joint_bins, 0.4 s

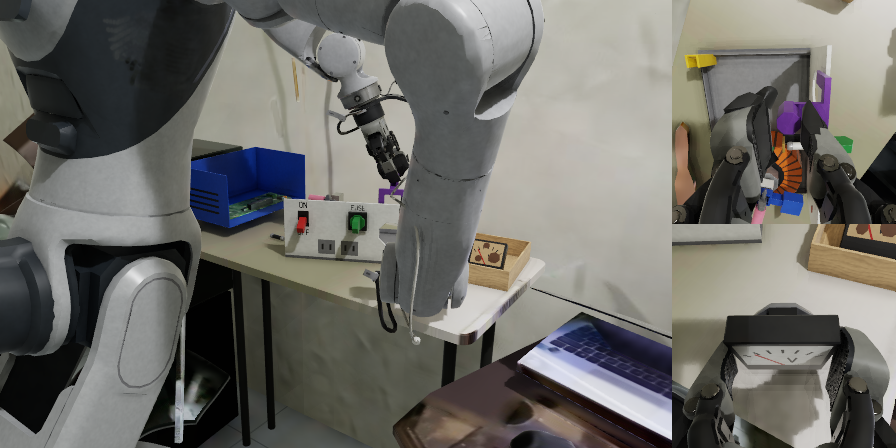R joints -112 -12 51 -99 -34 7 -39, 278 -337 50, 82 40 -40, 44 -90 0, 69. L joints -16 -102 34 -68 -26 7 -34, 424 -176 170, 20 -37 -91, -89 -46 0, 16. Camera -517 -756 445, 75 58 -32, 61 -79 0

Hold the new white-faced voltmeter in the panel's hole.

143 113 131 112 117 140 161 61 128 128 128 128 128 128 128 0
